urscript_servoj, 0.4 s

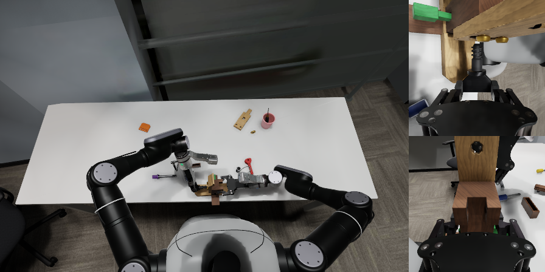R joints 62 57 -107 -97 54 -27 33, 304 -31 86, -1 97 -25, 100 1 0, 48. L joints -102 25 128 -87 -63 41 -65, 308 88 86, -50 -20 -84, -86 -1 51, 37. Camera 59 29 1159, 43 0 -90, -5 -100 -2
servoj([1.0810, 0.9871, -1.8670, -1.6887, 0.9436, -0.4737, 0.5780]) # right
rq_move(70) # right
servoj([-1.7726, 0.4414, 2.2370, -1.5144, -1.0937, 0.7195, -1.1331]) # left
rq_move(111) # left

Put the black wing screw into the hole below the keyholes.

rq_move(236) # right
servoj([-1.7715, 0.4058, 2.2426, -1.4943, -1.0827, 0.7201, -1.1574]) # left
rq_move(255) # left
